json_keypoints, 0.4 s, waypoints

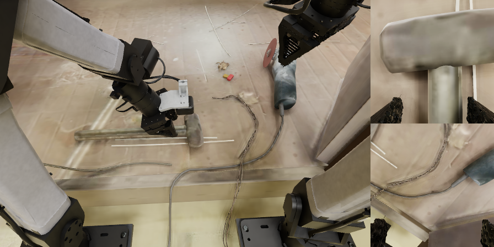R 282 -235 244, 16 12 -98, 60 -80 0, 79. L 282 22 33, 4 -47 -88, -100 3 -5, 55. Camera -78 -10 483, 63 0 -78, -4 -100 -3
{"right": {"points": [262.1, -249.4, 361.4, 252.3, -194.8, 244.0, 311.2, -274.2, 243.9]}, "left": {"points": [277.2, 78.2, 138.7, 243.9, 22.8, 30.8, 319.2, 20.9, 34.9]}}

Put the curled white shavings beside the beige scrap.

{"right": {"points": [261.7, -249.2, 361.5, 251.8, -194.3, 244.1, 311.3, -274.5, 244.0]}, "left": {"points": [272.6, 82.0, 137.6, 234.0, 28.7, 30.4, 309.8, 26.6, 30.9]}}
